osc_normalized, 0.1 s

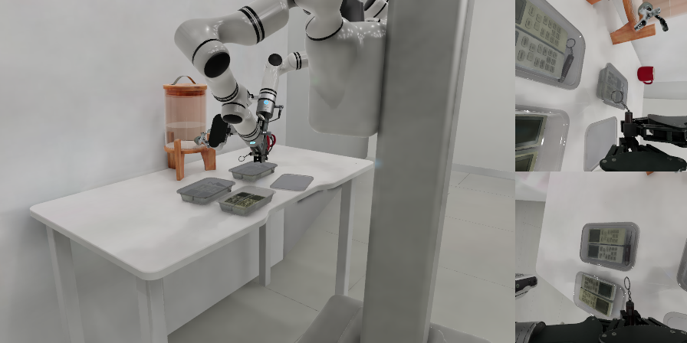R 282 4 121, -17 55 -82, 19 -80 -57, 12. L 255 2 122, 23 -79 -57, 16 -54 82, 11. Camera -394 1014 425, 53 -80 -28, -83 -56 0

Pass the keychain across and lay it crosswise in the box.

[0.003, 0.004, 0.004, 0.000, 0.000, 0.000, 1.00, -0.003, -0.003, 0.000, 0.000, 0.000, 0.000, 1.00]
